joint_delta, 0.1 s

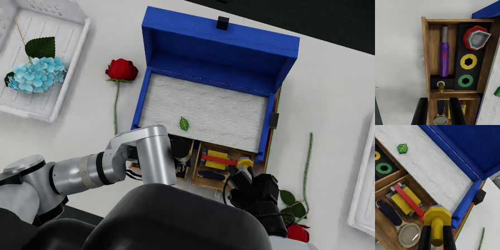R joints -45 -63 95 -123 40 59 -18, 267 -141 143, 71 34 -62, 66 -62 41, 16. L joints -34 23 -44 -114 23 103 -66, 224 67 130, 1 -2 -100, 100 9 1, 29. Camera 168 -9 1071, 19 6 -98, 30 -95 0

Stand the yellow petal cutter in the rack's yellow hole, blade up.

R498514525544630507612484 L500500500500500500500499
